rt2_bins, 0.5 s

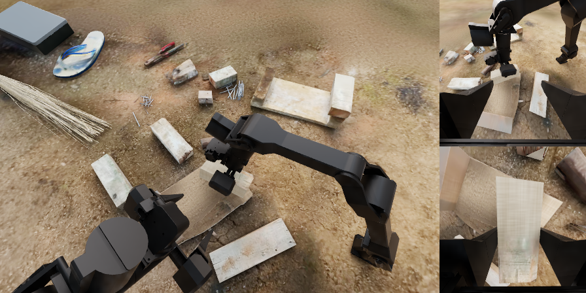R 300 -20 91, -7 28 -96, 75 -62 -24, 57. L 174 83 288, 39 -67 -63, -87 -50 0, 86. Camera 117 46 705, 41 -10 -91, -22 -97 1

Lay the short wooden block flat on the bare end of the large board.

0 127 128 114 128 128 128 205 128 128 128 128 128 128 0
